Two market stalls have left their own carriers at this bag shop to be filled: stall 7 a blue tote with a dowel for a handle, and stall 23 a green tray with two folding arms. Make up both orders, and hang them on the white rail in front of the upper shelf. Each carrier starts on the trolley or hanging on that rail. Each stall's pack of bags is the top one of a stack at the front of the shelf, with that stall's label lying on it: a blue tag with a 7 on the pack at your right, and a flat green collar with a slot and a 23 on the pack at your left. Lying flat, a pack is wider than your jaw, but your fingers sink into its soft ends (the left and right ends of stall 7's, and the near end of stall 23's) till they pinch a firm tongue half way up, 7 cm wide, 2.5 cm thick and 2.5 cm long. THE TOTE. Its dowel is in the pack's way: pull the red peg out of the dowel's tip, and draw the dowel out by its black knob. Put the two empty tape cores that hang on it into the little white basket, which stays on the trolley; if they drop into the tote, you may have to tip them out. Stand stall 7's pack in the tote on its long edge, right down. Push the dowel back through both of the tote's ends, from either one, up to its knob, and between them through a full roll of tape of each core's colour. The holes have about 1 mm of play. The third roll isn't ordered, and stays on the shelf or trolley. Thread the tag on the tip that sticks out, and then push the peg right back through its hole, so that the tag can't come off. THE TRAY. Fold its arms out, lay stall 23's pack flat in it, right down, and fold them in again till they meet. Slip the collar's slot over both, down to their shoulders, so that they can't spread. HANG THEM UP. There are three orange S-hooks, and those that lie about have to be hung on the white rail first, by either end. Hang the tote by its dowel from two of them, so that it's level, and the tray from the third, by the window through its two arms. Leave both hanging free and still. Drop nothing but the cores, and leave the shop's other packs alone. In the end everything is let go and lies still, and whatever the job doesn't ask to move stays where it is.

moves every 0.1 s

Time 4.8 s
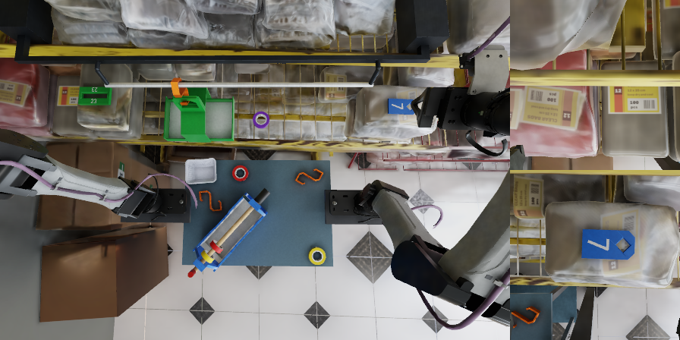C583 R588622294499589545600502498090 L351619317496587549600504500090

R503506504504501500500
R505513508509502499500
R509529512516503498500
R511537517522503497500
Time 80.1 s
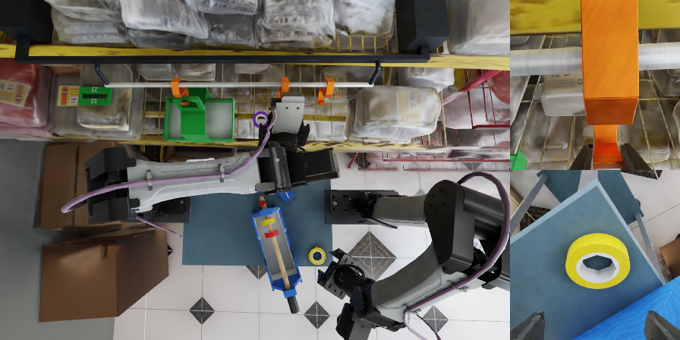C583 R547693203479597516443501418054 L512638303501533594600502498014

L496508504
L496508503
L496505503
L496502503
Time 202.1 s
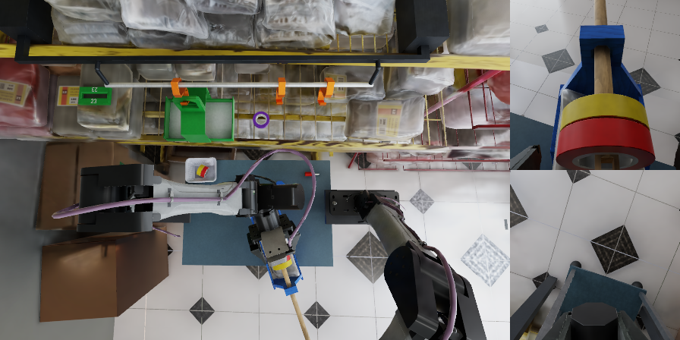C583 R534671149510596475405502468022 L512670211527545415405498468071

L497478501500500502500
L498464502500500500500
L502450503501501496500
L502454505502501495500
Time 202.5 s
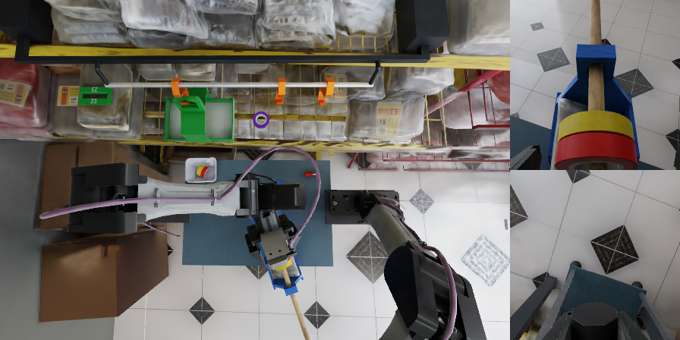C583 R534671149510596475405501468022 L511663211526546415405495469071

L499466508503500497500
L485487519508499505500
L475499528513499511500
L471500549523500510500
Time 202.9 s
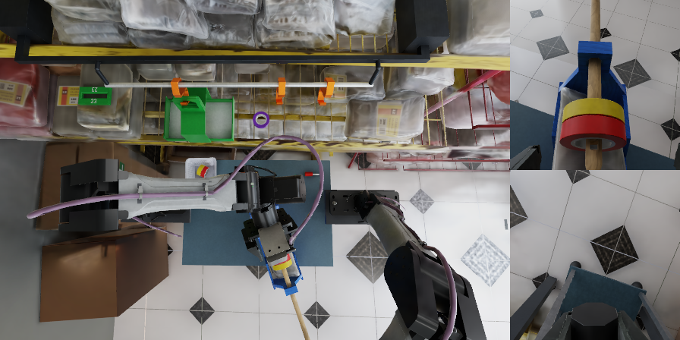C583 R533671149510596475405501468022 L509661217524554419406492467071

L469500564531502508500
L474496572533503505500
L477495571532505504500
L479495555526507504500
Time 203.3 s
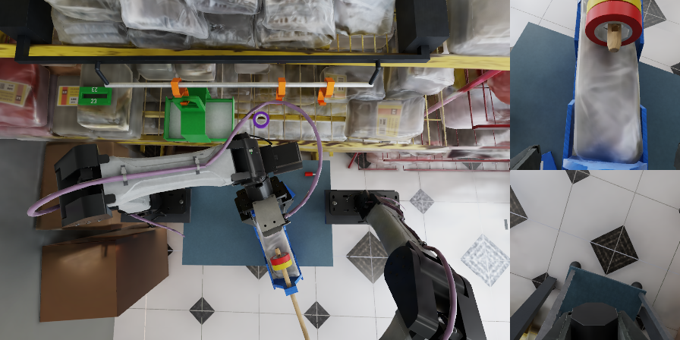C583 R533671149510596475405501468022 L505660239523576439407498463071

L480497541520508505500
L482500523512507505500
L487500512507505504500
L492498505503503502500
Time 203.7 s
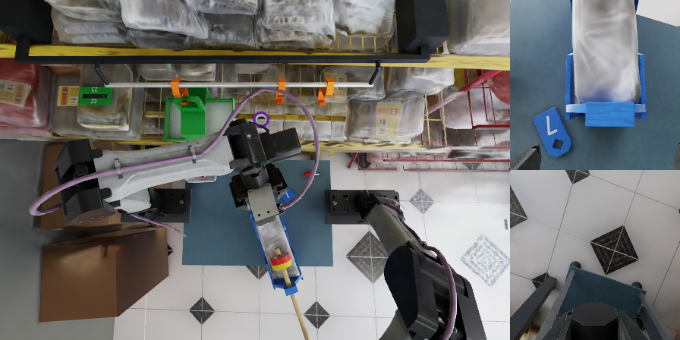C583 R533671149510596475405501468022 L501661246517584449405499467071

L495496503502502501500
L497496502
L498495502
L499495501
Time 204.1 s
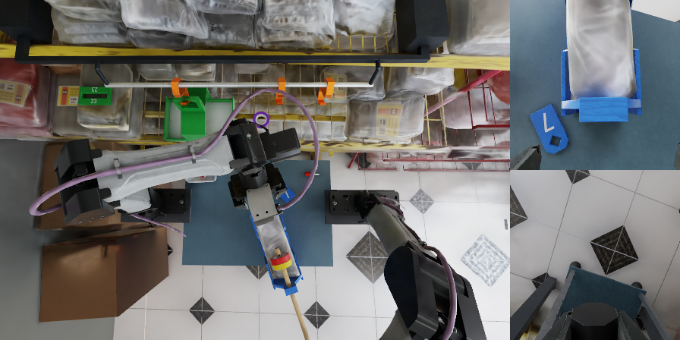C583 R533671149510596475405501468022 L501660247516585449405499469071

L500496501
L499498501
hold
hold
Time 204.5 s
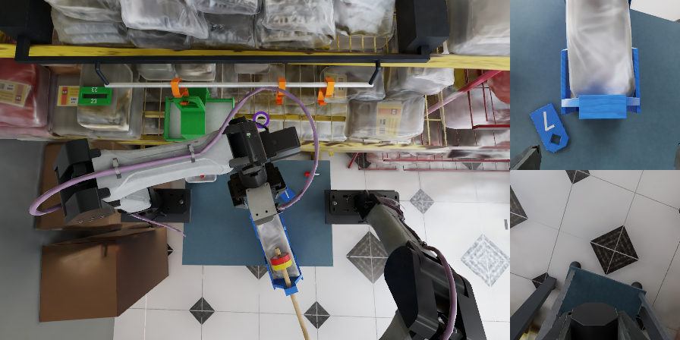C583 R533671149510596475405501468022 L500660247515585449405499469071

hold
hold
L504506496500500499484
L506514492500499499484
L507522488500499499491
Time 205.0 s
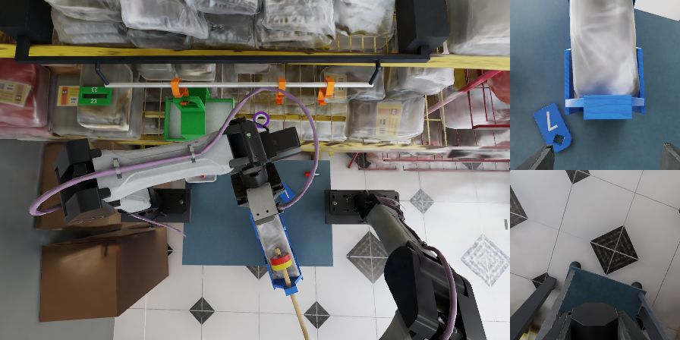C583 R533671149510596475405501468022 L501661247517585450405500468057

L506528485
L506525487
L507521490
L505515494
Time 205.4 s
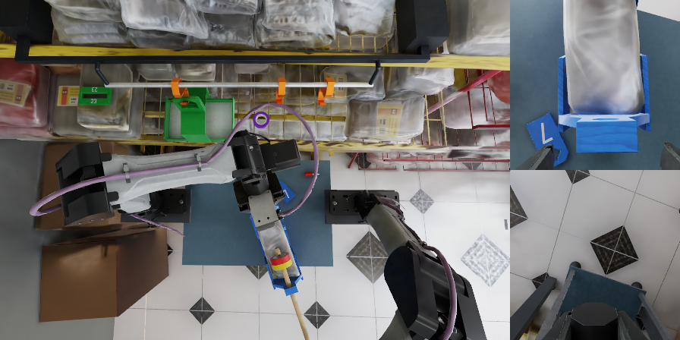C583 R533671149510596475405501468022 L502666243517585450405501469057

L503512495
L502509496
L500509496
L499509496
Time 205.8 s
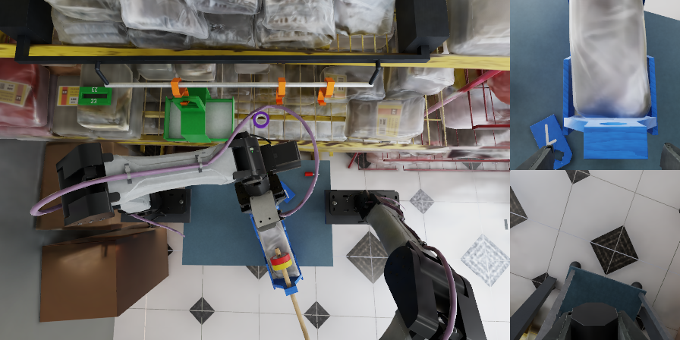C583 R533671149510596475405501468022 L503667243518585450405502468057

L499509496
L499507497
L499504499
hold
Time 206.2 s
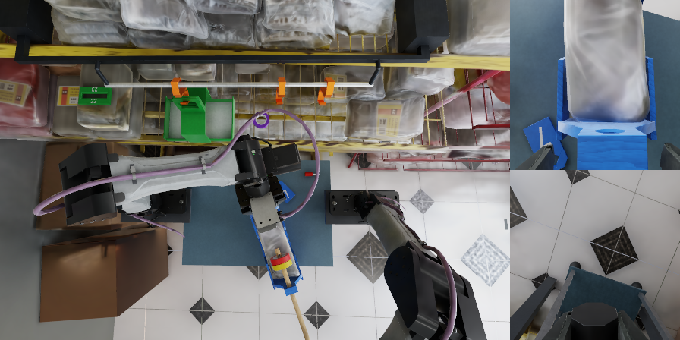C583 R533671149510596475405501468022 L503669242517585450405500468057

hold
hold
hold
L500500500501500500460
L500500500501500500460
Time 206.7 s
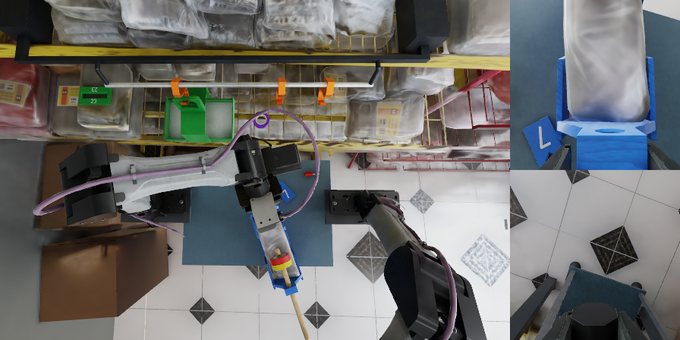C583 R533671149510596475405501468022 L502669242517585450405500467035

L500500500500500500463
L500500500500500500469
L500500500500500499469
L500500500500500499469
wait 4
R498501506
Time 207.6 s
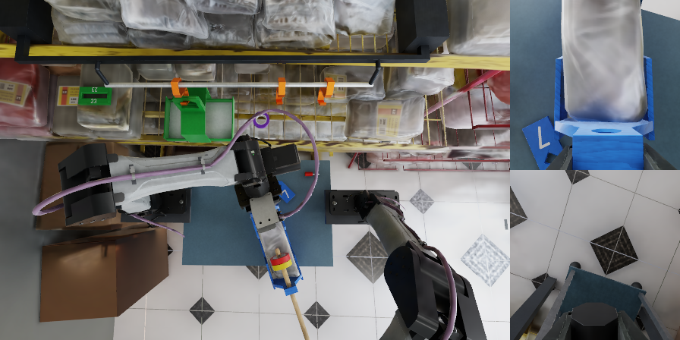C583 R533671149510596475405501468022 L502669242517585450405500468032

R496501513
R494501520
R492502526
R492504527
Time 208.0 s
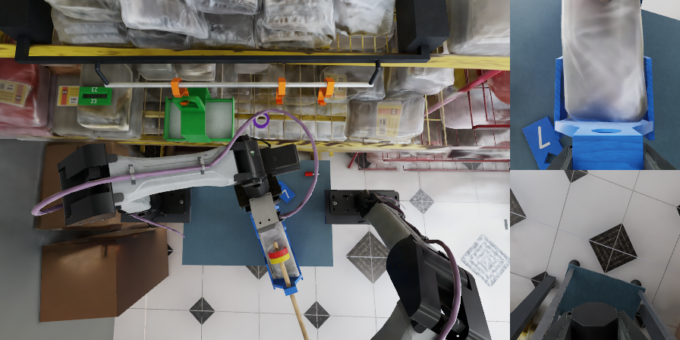C583 R531670153509596474405501469022 L502669242517585450405500468032

R493505526
R494505526
R494506526
R494506526
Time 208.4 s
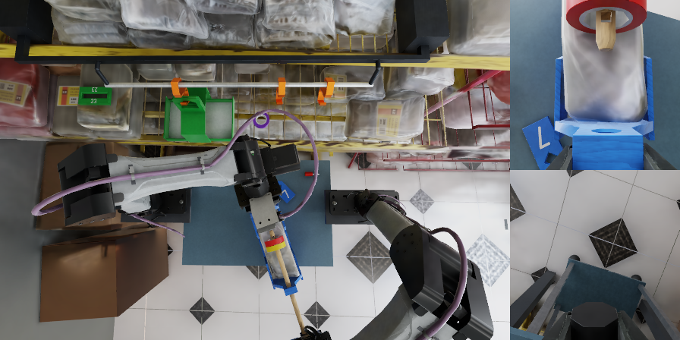C583 R529669160509596474405501470022 L502669242517585450405500468032

R494506526
R494506525
R495507524
R497507518
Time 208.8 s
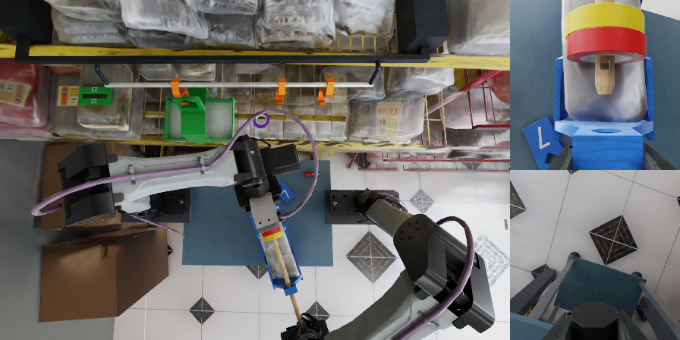C583 R527669166510596473405501470022 L502669242517585450405500468032

R498508512502498500500
R500507508502498500500
R500508507
R500507507
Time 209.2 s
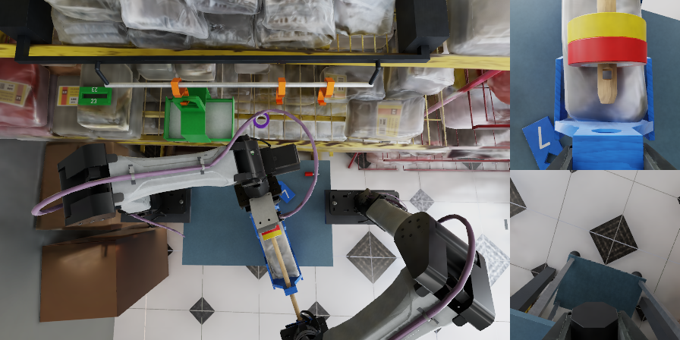C583 R527669167510596473405501468022 L502669242517585450405500468032

R499508507
R499507506
R499506505
R499504503
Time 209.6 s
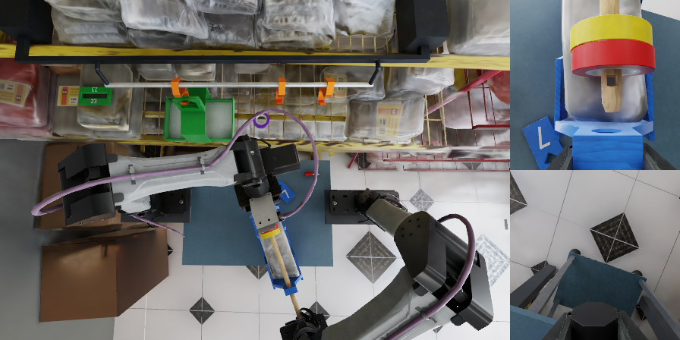C583 R527670168510596474406501467022 L502669242517585450405500468032

R499503502
R499502501
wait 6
R500502500502500500500 L499500497500499501490
R500504500504500501500 L499500495500498500490
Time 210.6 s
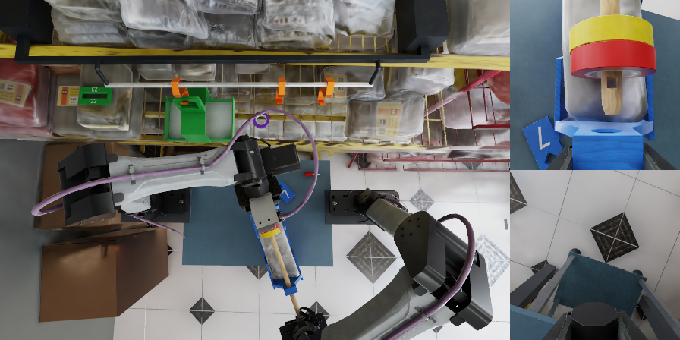C583 R527670169510596474405501467022 L502669242517585450405500468032

R500504500504500501500 L499500495
R501503499503500500500 L499500495
R500502498 L500500495
R500501498 L500500495
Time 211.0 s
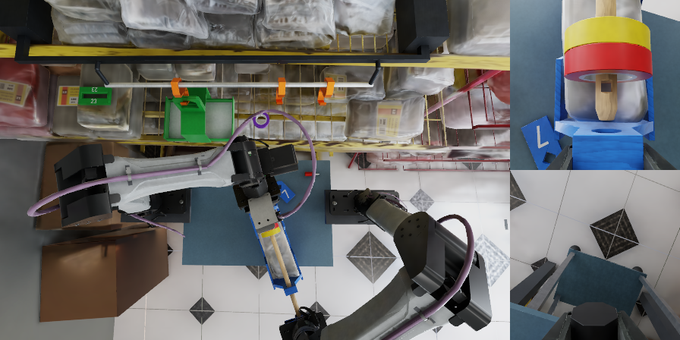C583 R526671169510596476405501468022 L502669242518585450406500466032

R500501497 L500500495
R501501497 L500500495
R500501497 L500500496
R500500498 L500500496
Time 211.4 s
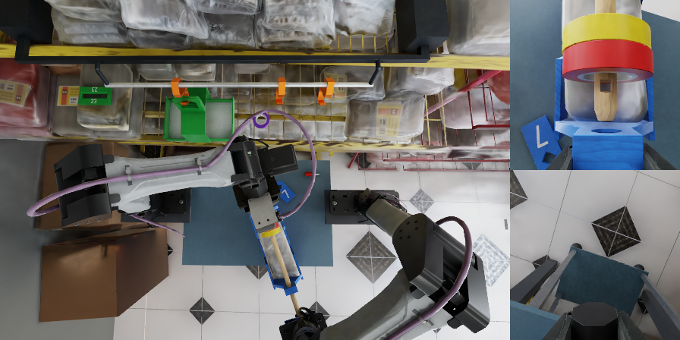C583 R527671170510597477405502468022 L502669242518585450406500466032

R500499498 L500500496
L500500495
L500500495
L500500495
L500500496
L500500496
L500500496
L500500495
L501498495501500501490
L501497494502500502490
L502497494
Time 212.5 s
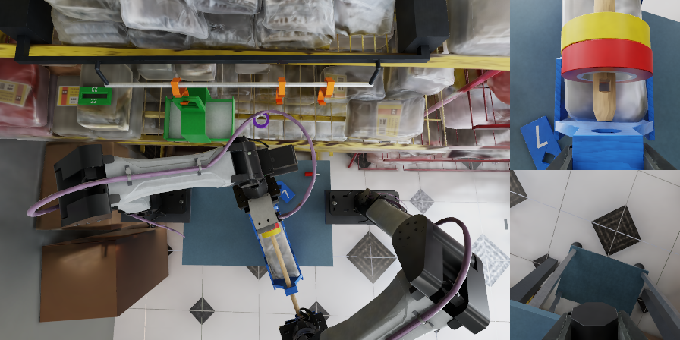C583 R527671169510597478405502468022 L502669242518585450406500466032

L502497495
L503497497
L503497497
L503497497
